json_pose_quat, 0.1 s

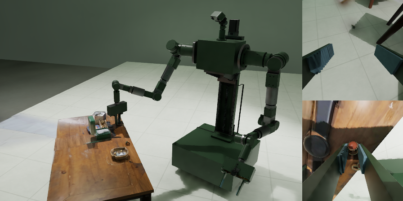R 523 -567 21, 0 0 -100, -100 9 0, 21. L 642 387 -26, 74 -1 -67, 0 -100 3, 86. Base. Head -44 46. Camera 1756 809 866, -72 -61 -34, -65 76 0
{"right": {"position": [0.523, -0.567, 0.021], "rotation": [0.000, -0.676, 0.737, 0.000], "gripper": 0.021}, "left": {"position": [0.642, 0.387, -0.026], "rotation": [0.011, 0.914, 0.007, 0.407], "gripper": 0.086}, "base": [0.000, 0.000, 0.000], "head": [-0.760, 0.799]}

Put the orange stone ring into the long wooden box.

{"right": {"position": [0.522, -0.564, 0.034], "rotation": [0.002, -0.675, 0.738, 0.004], "gripper": 0.000}, "head": [-0.758, 0.799]}
